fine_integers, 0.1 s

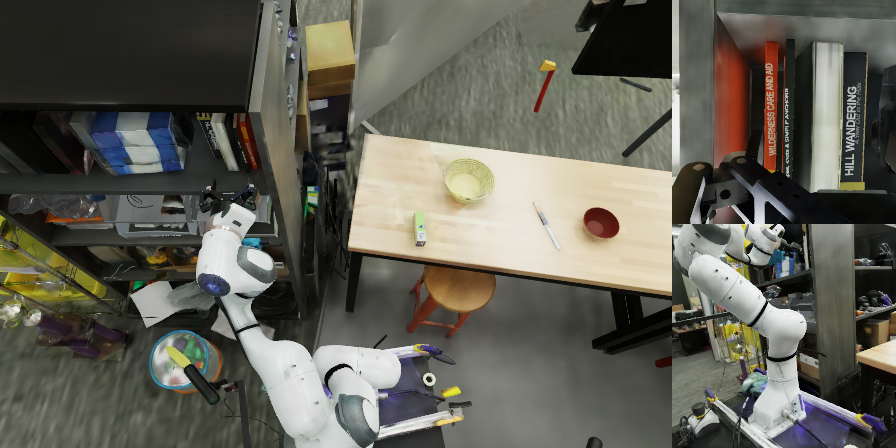R 481 257 591, 95 -12 -29, 13 99 -1, 87. Camera -170 107 1564, 44 -9 -89, -17 -98 1
48053,25716,59094,1125,18650,-976,8700

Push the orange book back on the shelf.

49531,26298,60480,1144,18278,-935,8700
